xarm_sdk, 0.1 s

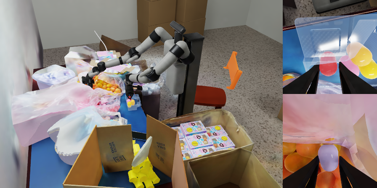R 672 -294 130, 44 -10 -89, 90 -1 45, 36. L 325 -145 46, 0 0 -100, 23 97 0, 36. Camera 856 1552 1296, -29 -77 -56, -94 35 0
right.set_servo_cartesian([672.3, -293.7, 130.4, 153.4, 5.2, 87.0])
right.set_gripper_position(338)
left.set_servo_cartesian([325.3, -145.3, 45.9, 179.8, -0.3, 166.6])
left.set_gripper_position(339)

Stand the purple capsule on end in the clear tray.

right.set_servo_cartesian([672.9, -294.5, 131.5, 153.1, 5.2, 86.6])
right.set_gripper_position(242)
left.set_servo_cartesian([325.3, -145.2, 45.9, 179.7, -0.2, 166.6])
left.set_gripper_position(437)
